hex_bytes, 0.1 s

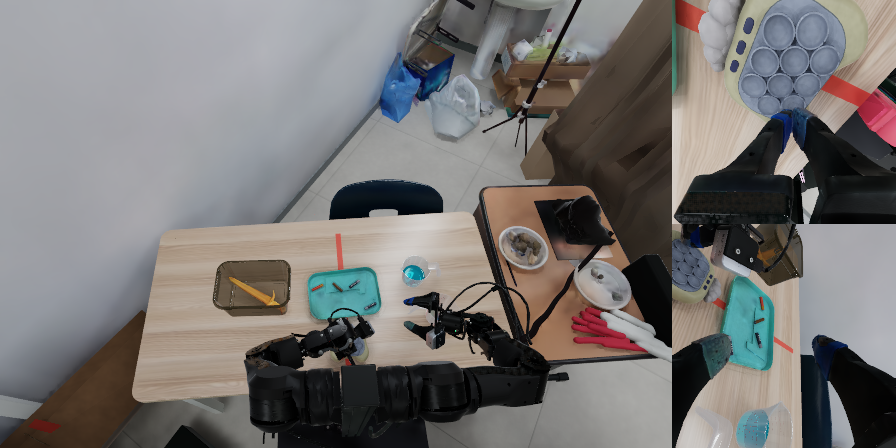R 196 1043 357, -92 26 29, -7 -84 54, 67. L 17 1182 289, 0 100 1, 47 1 -88, 0. Camera 1244, 0 85 53, 100 0 0

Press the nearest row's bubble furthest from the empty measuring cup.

8008008008008008004667FD7FA82C8027F3803FFF
